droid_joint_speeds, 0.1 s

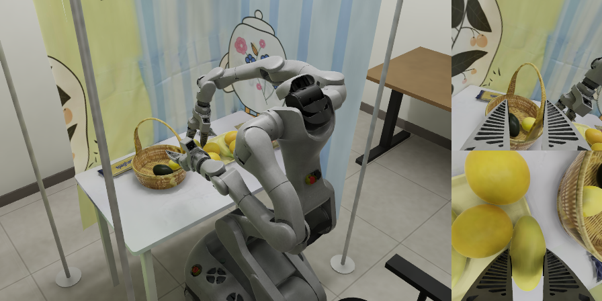R joints 20 -12 -116 -51 2 30 55, 610 -4 38, 10 17 -98, 35 92 19, 64. L joints 130 3 -16 -167 -34 31 1, 410 226 244, 97 -12 -22, -6 -96 29, 70. Camera -853 1010 1237, 64 -53 -56, -64 -77 0

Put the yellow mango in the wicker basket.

[0.16, -0.11, 0.12, -0.12, 0.24, -0.01, 0.19, 0.52, 0.00, 0.00, 0.00, 0.00, 0.00, 0.00, 0.00, 0.42]
